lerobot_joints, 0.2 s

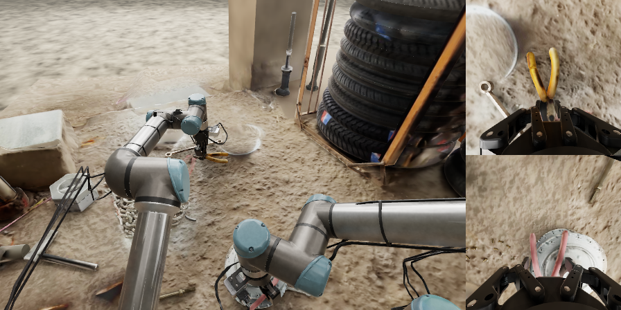R joints 144 -91 125 -120 -99 114, 160 -39 97, 9 -15 -98, 86 52 0, 84. L joints -100 -153 -36 -81 90 -82, 827 128 33, 0 0 -100, -95 32 0, 38. Camera -142 69 855, 76 -7 -65, -9 -100 0
{"right_j1.pos": 144.3, "right_j2.pos": -90.6, "right_j3.pos": 125.1, "right_j4.pos": -120.4, "right_j5.pos": -99.4, "right_j6.pos": 113.5, "right_grip.pos": 96, "left_j1.pos": -100.2, "left_j2.pos": -153.1, "left_j3.pos": -36.0, "left_j4.pos": -80.9, "left_j5.pos": 89.9, "left_j6.pos": -81.6, "left_grip.pos": 43}

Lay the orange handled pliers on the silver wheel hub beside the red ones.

{"right_j1.pos": 144.1, "right_j2.pos": -93.2, "right_j3.pos": 122.6, "right_j4.pos": -115.3, "right_j5.pos": -99.4, "right_j6.pos": 113.5, "right_grip.pos": 97, "left_j1.pos": -101.5, "left_j2.pos": -140.0, "left_j3.pos": -53.1, "left_j4.pos": -76.8, "left_j5.pos": 90.0, "left_j6.pos": -87.8, "left_grip.pos": 6}
